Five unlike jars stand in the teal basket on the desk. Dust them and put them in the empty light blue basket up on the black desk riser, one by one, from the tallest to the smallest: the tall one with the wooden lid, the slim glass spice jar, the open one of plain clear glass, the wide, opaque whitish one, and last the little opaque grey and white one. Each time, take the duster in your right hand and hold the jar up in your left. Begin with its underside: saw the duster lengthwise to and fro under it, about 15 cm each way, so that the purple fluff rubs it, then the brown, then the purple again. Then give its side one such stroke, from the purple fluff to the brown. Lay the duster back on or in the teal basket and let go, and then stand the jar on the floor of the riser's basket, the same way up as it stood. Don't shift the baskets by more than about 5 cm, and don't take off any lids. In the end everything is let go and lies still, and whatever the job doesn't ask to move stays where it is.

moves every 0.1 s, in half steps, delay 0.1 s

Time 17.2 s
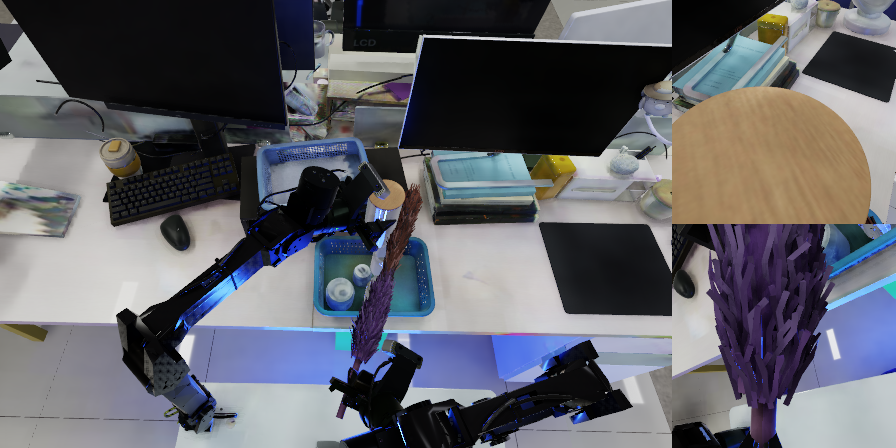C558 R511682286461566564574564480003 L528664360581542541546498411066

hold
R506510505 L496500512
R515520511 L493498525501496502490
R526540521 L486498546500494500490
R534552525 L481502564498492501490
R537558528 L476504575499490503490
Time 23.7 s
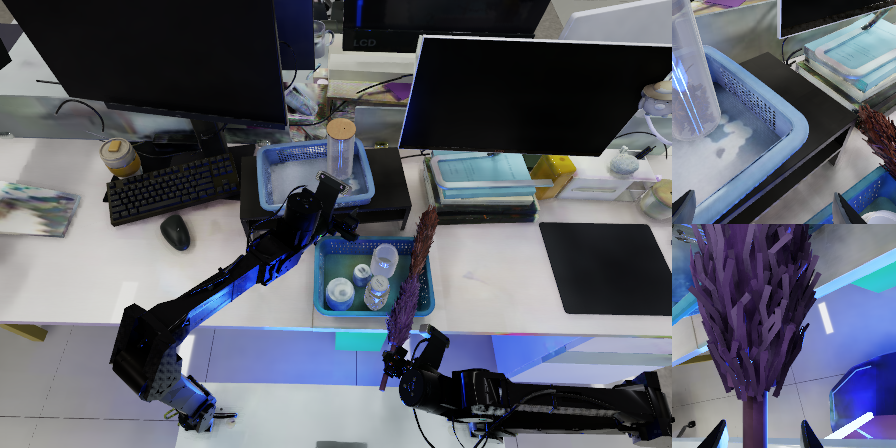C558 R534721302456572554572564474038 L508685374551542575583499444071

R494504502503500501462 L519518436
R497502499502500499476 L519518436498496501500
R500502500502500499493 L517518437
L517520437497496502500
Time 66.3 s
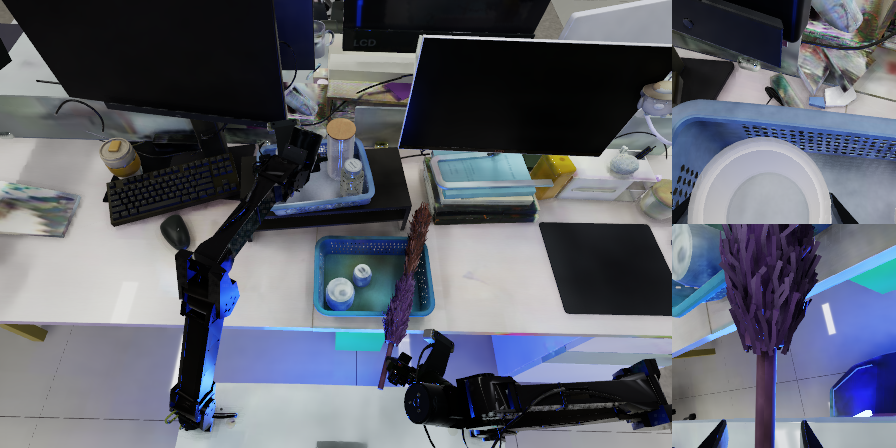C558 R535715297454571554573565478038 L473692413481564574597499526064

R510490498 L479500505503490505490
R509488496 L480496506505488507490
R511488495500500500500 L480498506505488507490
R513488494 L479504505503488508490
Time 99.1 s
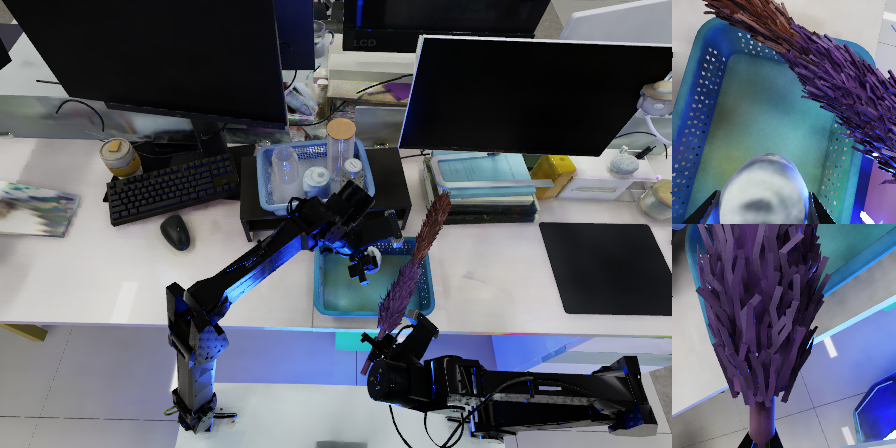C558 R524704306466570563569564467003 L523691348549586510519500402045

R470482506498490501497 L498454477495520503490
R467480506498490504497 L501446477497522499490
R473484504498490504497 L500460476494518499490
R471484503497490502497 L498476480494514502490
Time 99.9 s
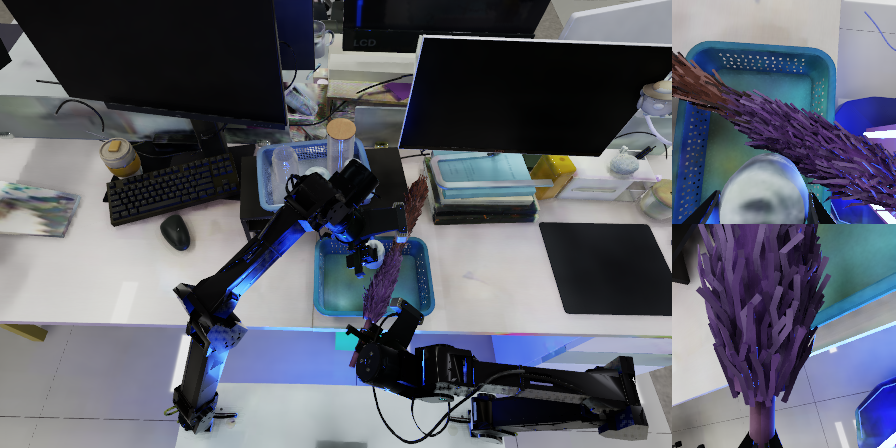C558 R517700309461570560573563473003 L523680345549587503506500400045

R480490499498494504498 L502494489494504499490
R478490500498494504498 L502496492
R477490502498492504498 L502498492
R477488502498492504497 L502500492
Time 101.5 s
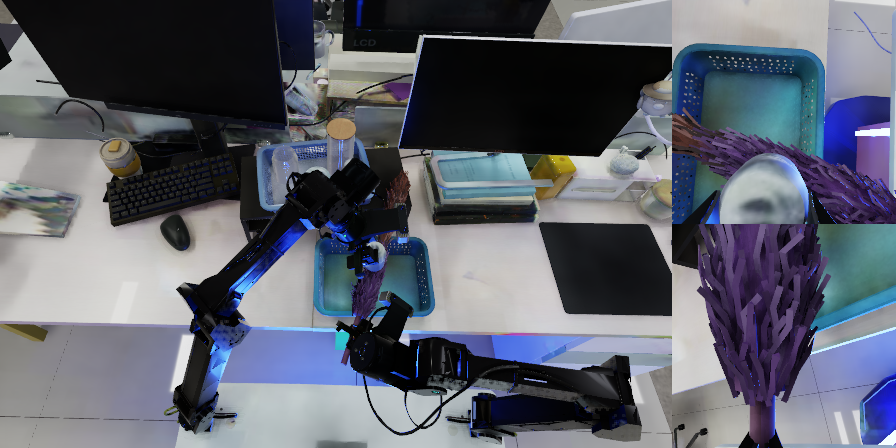C558 R512698310457570557573564476003 L524679344549587499504497400045

hold
R500484500504502499497
R500468500506504498497
R497476485506506498498
R496492466505506497498
R491496448506506498498
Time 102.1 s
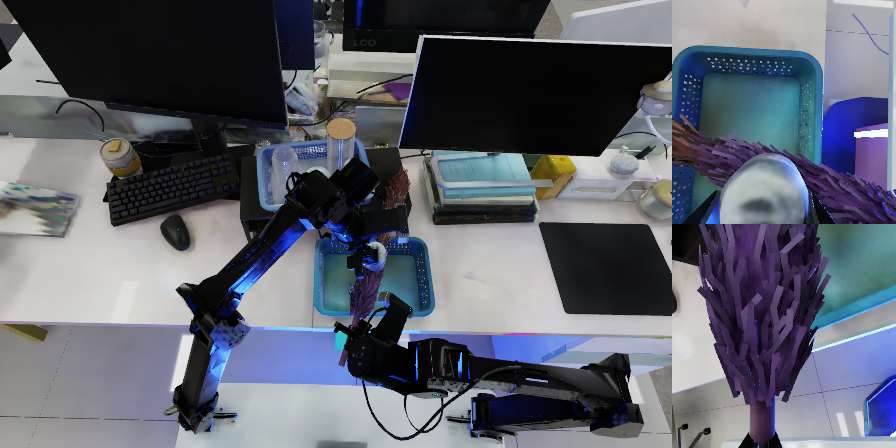C558 R511694307457570558573564477003 L524679343550587499504497400045

R488494440506508498498
R487492439508508497498
R489492439508510497498
R489494439508510497498
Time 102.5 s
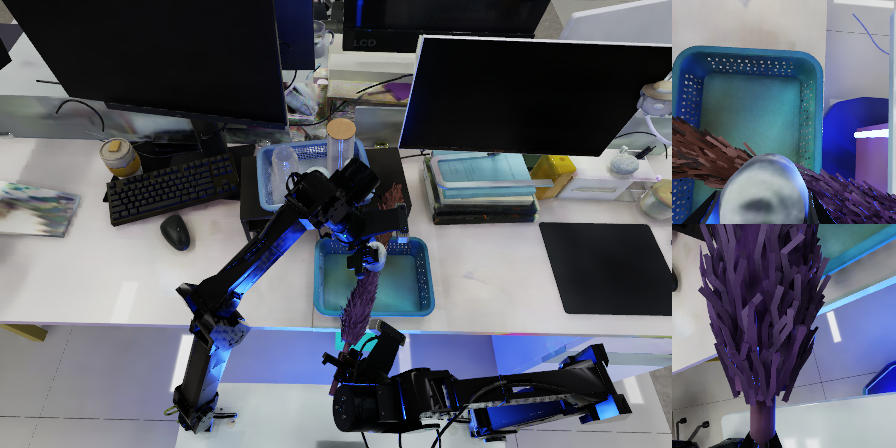C558 R506693292458570558573564477003 L524679344550587499504497400045

R491494441510510498498
R491494441510508498498
R491494441510508498498
R493494451513508498498
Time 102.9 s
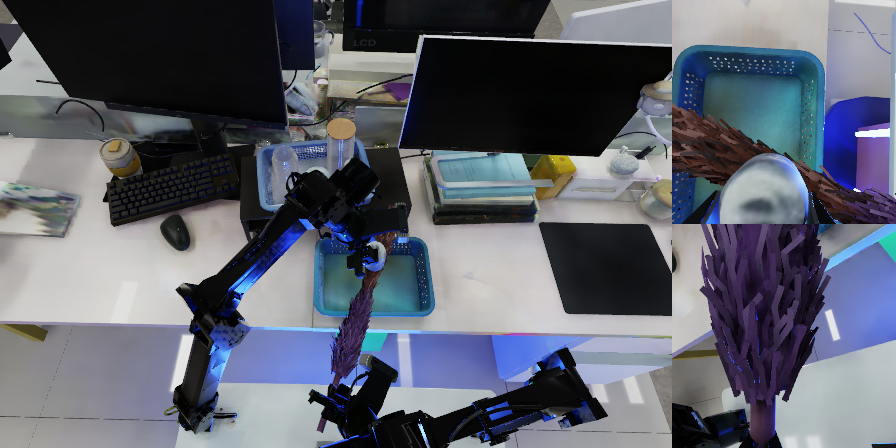C558 R501693277459570558573564475003 L524679344549587500504497400045

R498494462513506498498
R508494502513506498498
R516492537513504498498
R523494564513504498498
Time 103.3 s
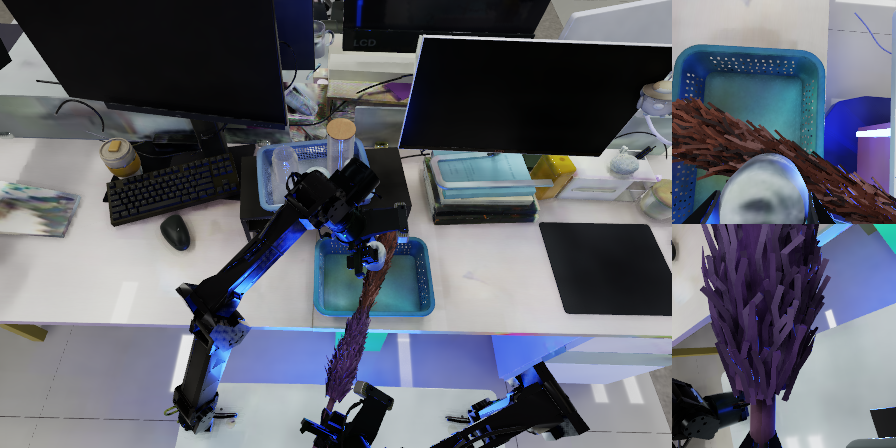C558 R500694273460569560572564474003 L524679344549587500504497400045

R527492574512502496498
R526494577512500496498
R527496574513498494498
R527500574513498494498
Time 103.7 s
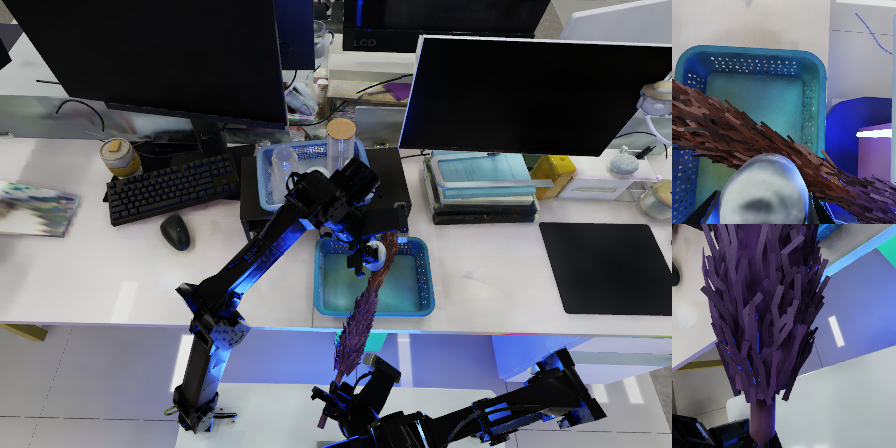C558 R504693286461568562571565473003 L524679344550587500504498400045

R526502572512498492498
R526502572510500493498
R523502569508500494498
R525502568508500494498
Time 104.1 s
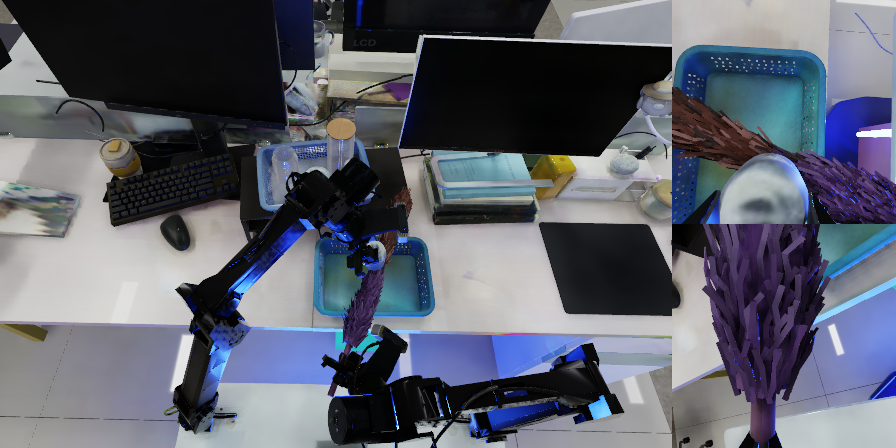C558 R508694298462568563572565474003 L524679344549587500504498400045

R523500569511500495498
R521500561509500496498
R516498552509500496498
R524508527508500497498
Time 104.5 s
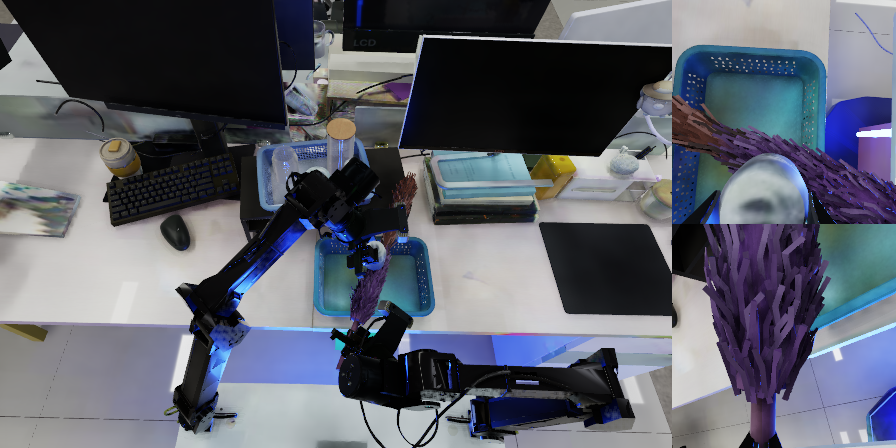C558 R511695309463567564572564475003 L524679344549587500504498400045

R533520506508500497498
R552512491505502497498
R566502486505502497498
R556462490
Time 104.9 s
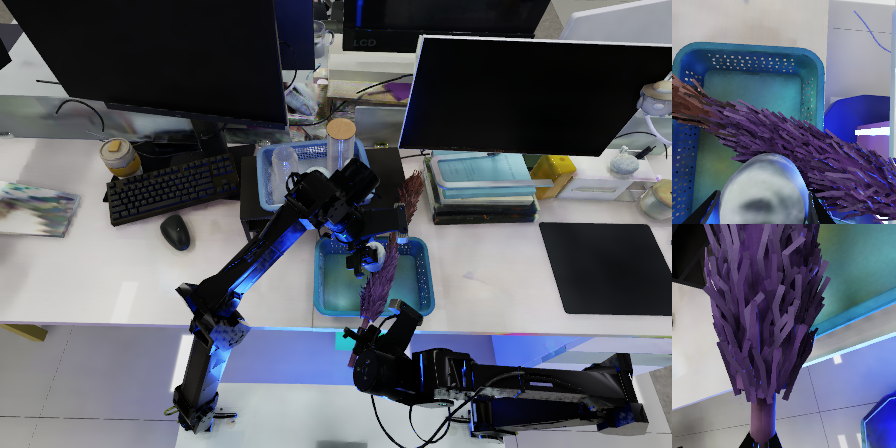C558 R519696307461566565572565477003 L523679344549587499504497400045

R541434496504500495498
R508440504504494495498
R488468511503490493498
R480496489502490492498
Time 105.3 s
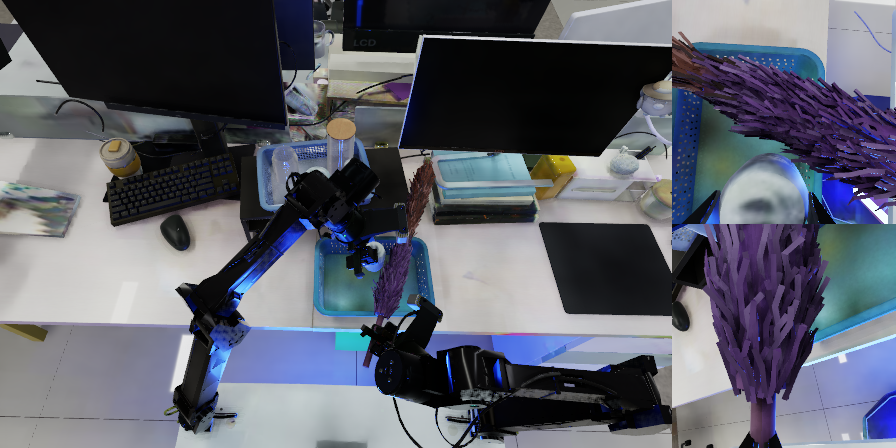C558 R522686307460565564572566479003 L523679344549587500504497400045

R480502465499492496498
R480506443
R478506433
R475506425
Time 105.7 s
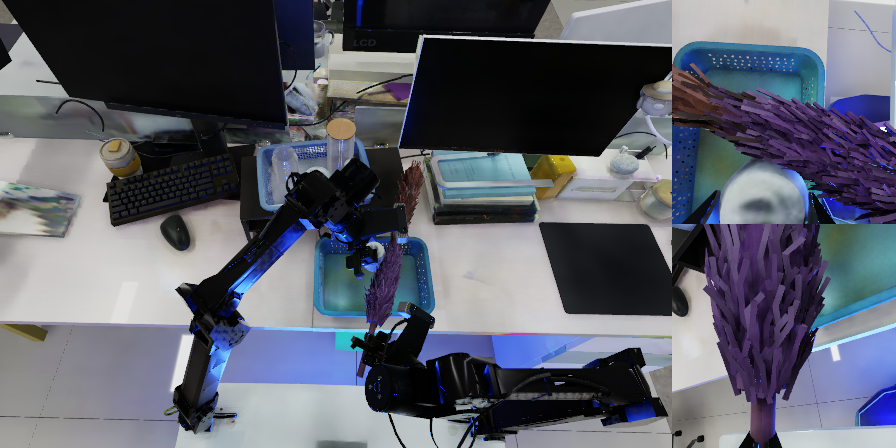C558 R518685299459565564575564483003 L523679344548588499504497400045

R474506421496498501498 L506496501
R478506426 L506496501
R481506430499498498498 L506496498
R489506456 L504498499
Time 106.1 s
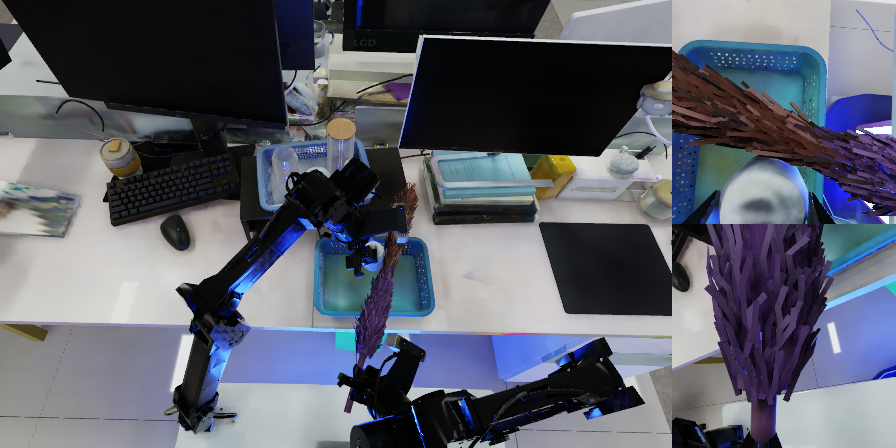C558 R512686285458567561575564482003 L523679344548587500505497400045

R492504464 L503498498
R492502464
R492502464
R495500472
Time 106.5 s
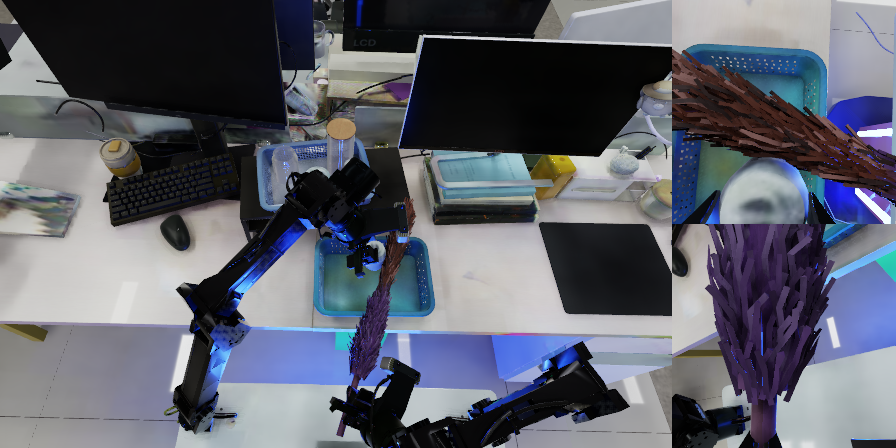C558 R510687277457568560575564481003 L524679344549587500504498400045

R500500486
R500500490506498498498
R500498493506498498498
R500498490506498498498
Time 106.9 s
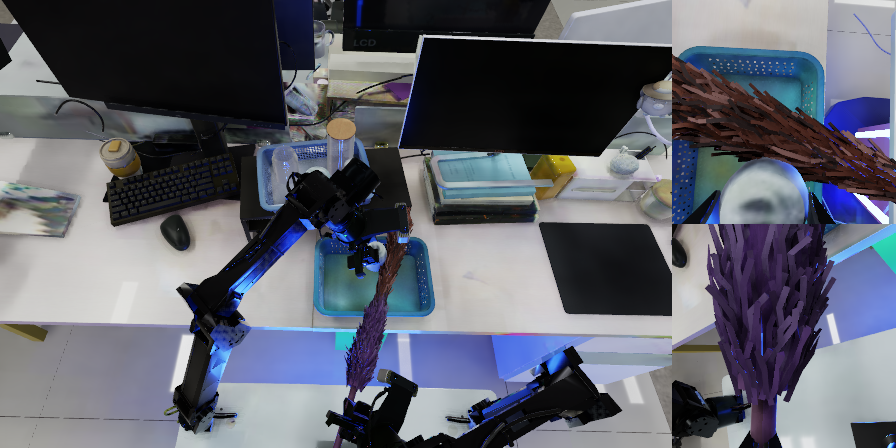C558 R509687274457568559574564481003 L524679344550587499504497400045

R499500488508498497498
R499500488508498497498
R499500491508498497498
R499498496508498497498
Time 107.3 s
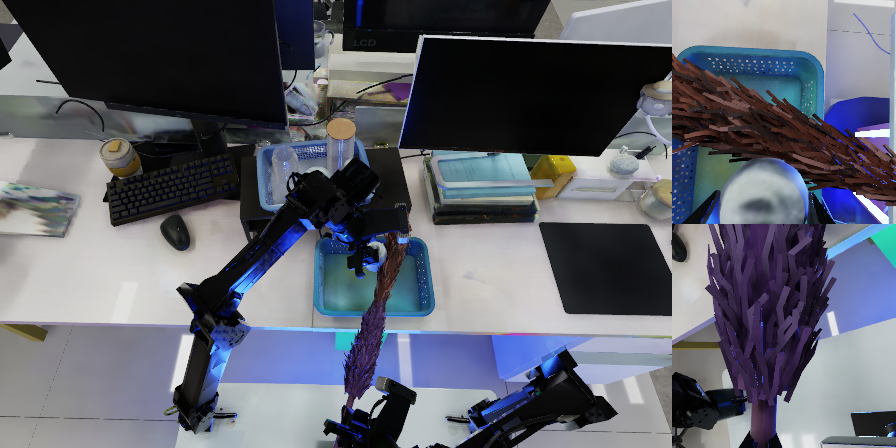C558 R508687271457568559574564481003 L524679344550587499504497400045

R503498501508500497498
R503498505508500497498
R505498507508498497498
R505498507508498497498
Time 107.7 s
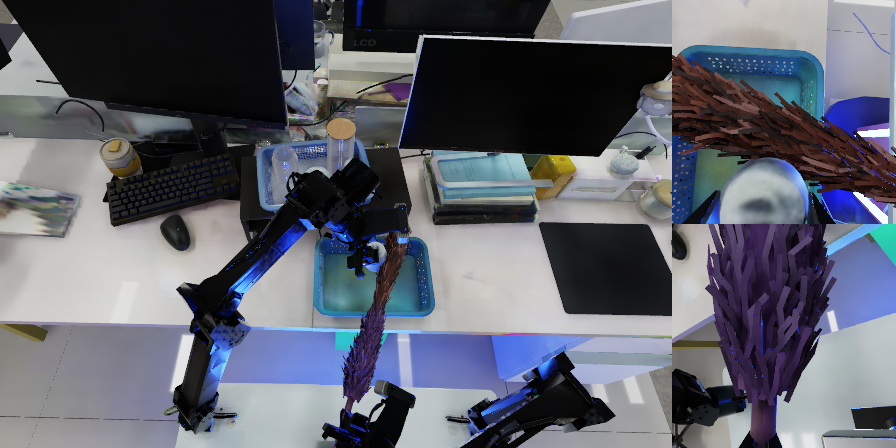C558 R508687270457568559574564481003 L524679344549587499504497400045

R505498507508498497498
R505498507508498497498
R503498505508500497498
R502498503
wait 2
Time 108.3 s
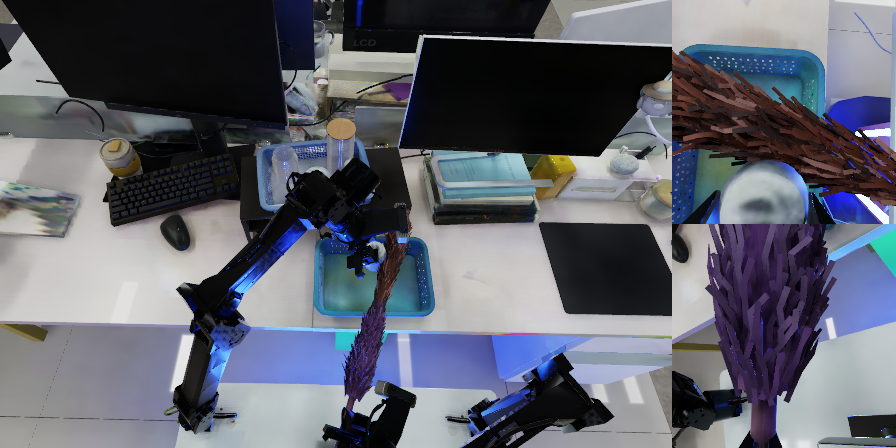C558 R508687271457567561576563484003 L524679344549587500504497400045

hold
hold
hold
hold
R508504512 L492498510502496499490
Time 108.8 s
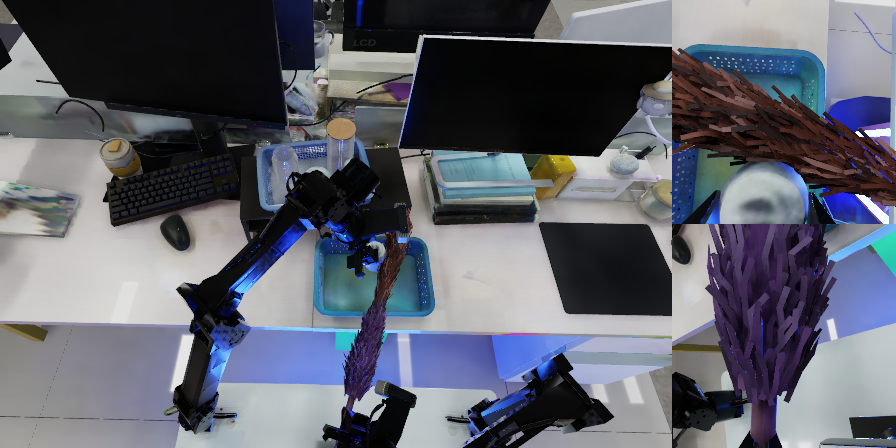C558 R508687271457566562575564483003 L524679344549587500504497400045

R515508521 L483496521502492499490
R529514538 L469494543502482496490
R537520550496498501498 L458494558501474494490
R540526555 L451494563501468494490
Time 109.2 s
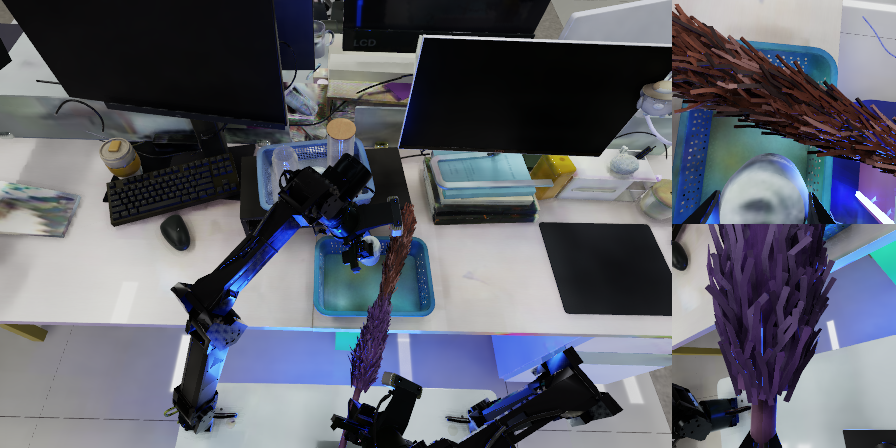C558 R513689278457566562575564484003 L519678350551586505513498401045

R537534550494498502498 L452494560502464496490
R535544544493498500498 L451496559502460496490
R533546540493498500498 L449496560502458499490
R529550538493496500498 L447496561502456499490
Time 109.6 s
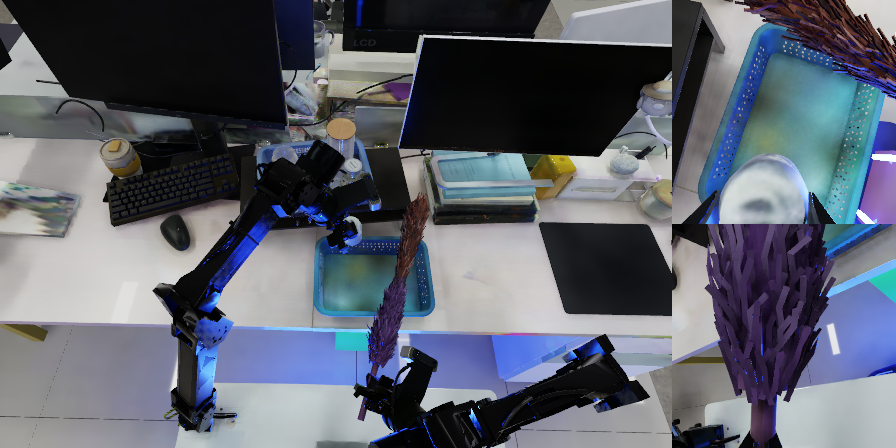C558 R522695288458566562575564483003 L509677360550585517536498407045

R528552537493496500498 L446498559503454501490
R524556535491496501498 L447498556503454501490
R522558531492496503498 L445498558502454499490
R515562526492494503498 L445500558502454499490
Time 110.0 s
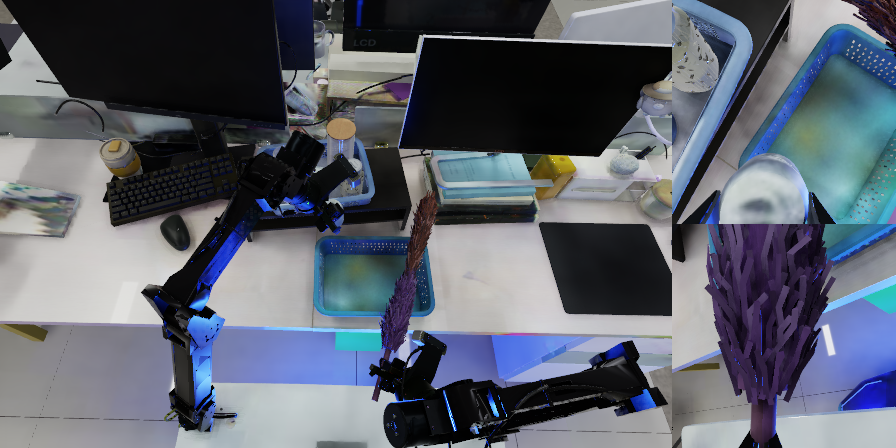C558 R528704296459567562575564481003 L500677369544585529557498418045

R512564524492494503498 L445498558503454501490
R503562518493494505498 L443498559503452501490
R496558512493494507498 L443498559503452501490
R491542504493494507498 L443502562502454499490
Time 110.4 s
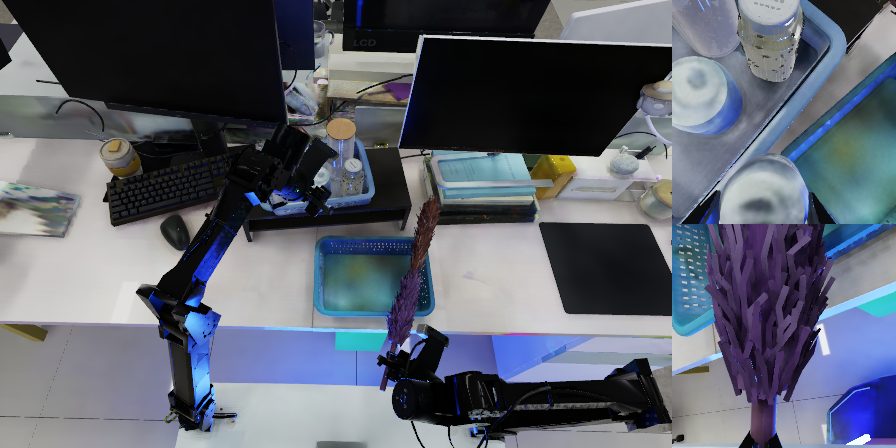C558 R533717302459568560576562480003 L489676379533584542580499439045

R487528499495494506498 L443504562500454500490
R485512496495496506498 L445508558501454502490
R488506494495496506498 L446516552499452503490
R488502494495496506498 L452536543497452502490
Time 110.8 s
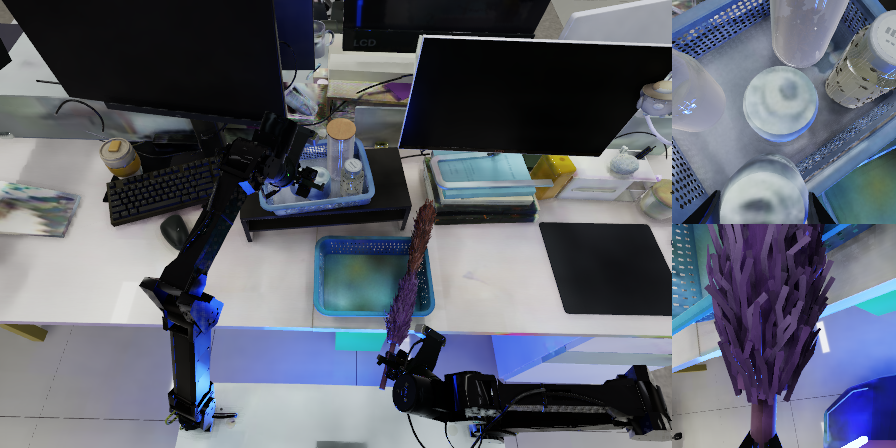C558 R533721303458569560576563481003 L480677389521584550593499463045

R490502492495496506498 L459548538497454502490
R488502494495496506536 L471566528495458503490
R490502492496496505536 L479574519495462503490
R492502491495498503526 L486568512497470502490
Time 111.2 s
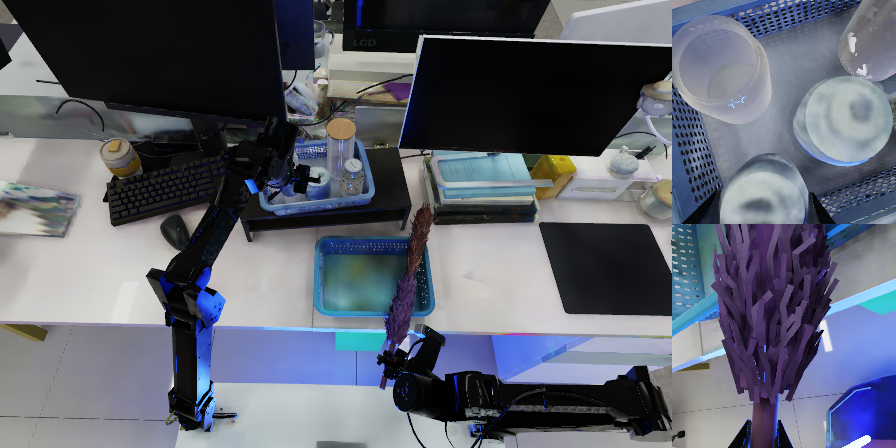C558 R532721303457568560575564481022 L475686392509586550599499485045

R495504493494498502506 L494552509498476501490
R504494488494498502500 L494530509501484502490
R510484483494500502500 L493518507502488503490
R518476480494500502500 L492512506502492503490
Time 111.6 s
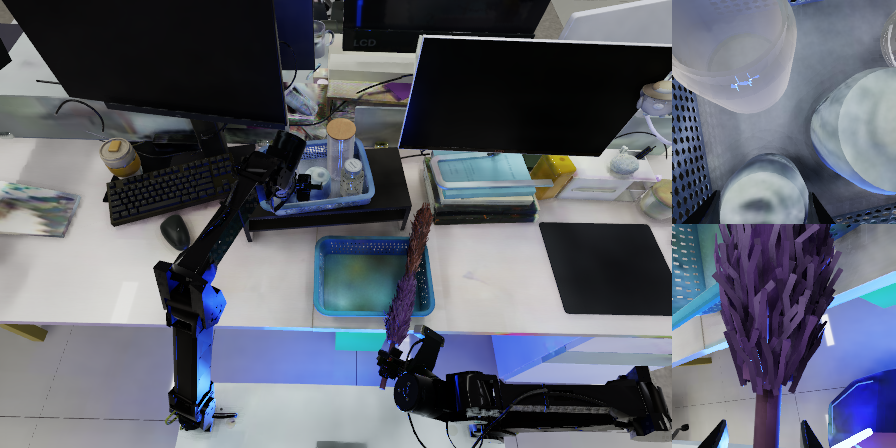C558 R532720301455569557574564481038 L475696392503588548600499497045

R521476481494502502500 L493504505502494503490
R520478484 L493500505
R519482489496502498500 L492498506
R517486493 L492498506
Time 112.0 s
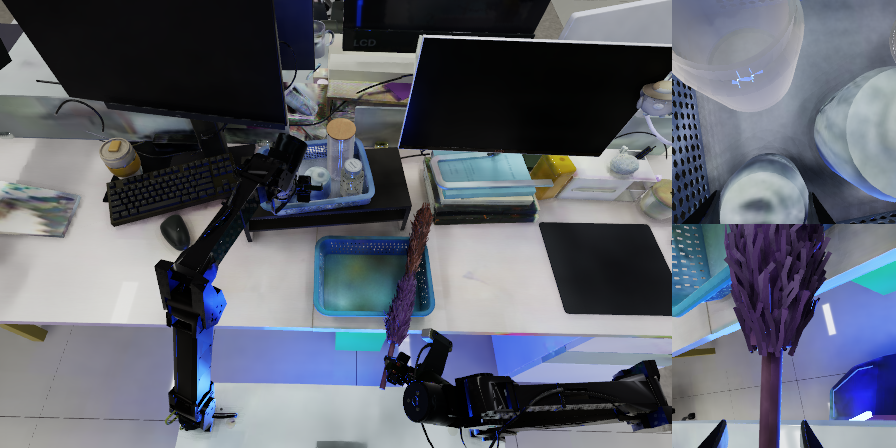C558 R535715297454570554573564479038 L475697392502588548600498498045

R511490495 L492498506
R511492495500502500500 L493498505
R509488496 L497498502
R512486496500504500500
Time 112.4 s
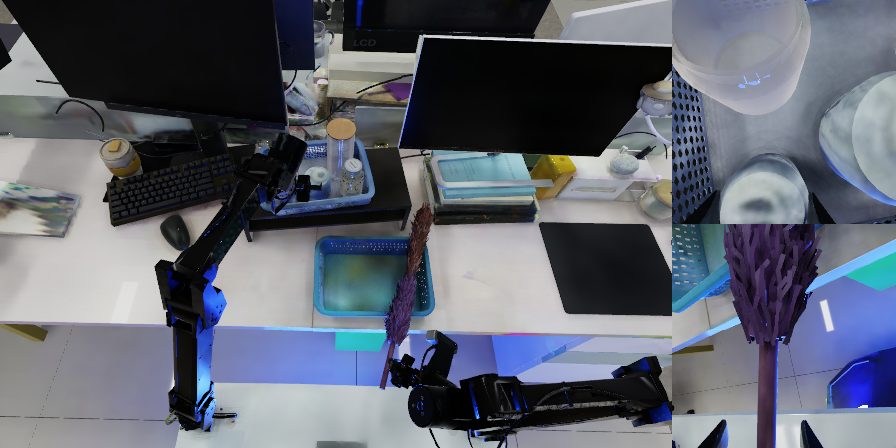C558 R536714296453571553573564478038 L474697393500587549600500499045

R511486495498504501500
R510492498
R507496503
R503496505
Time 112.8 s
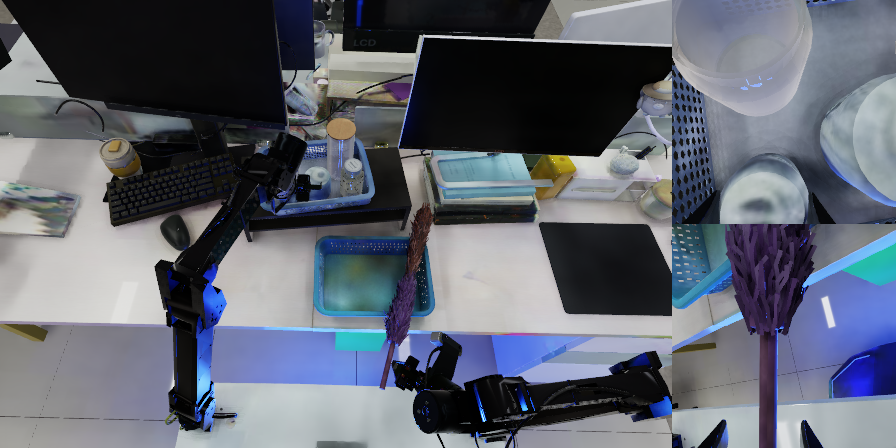C558 R537712294453572552573565477038 L474697393500587549600500500045

R503496505 L500502500500500500515
R502496503 L500502500500500500515
R502498503 L500502500500500500514
R502498503
